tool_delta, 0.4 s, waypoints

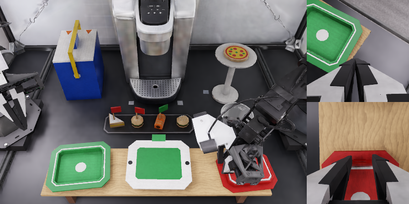R 164 550 303, -24 97 -3, -10 1 99, 24. L -291 454 351, 40 71 -58, -82 -1 -57, 0. Camera 668, -1 74 68, 100 1 0

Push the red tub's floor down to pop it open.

R478497465482518469501 L500500500500500500500
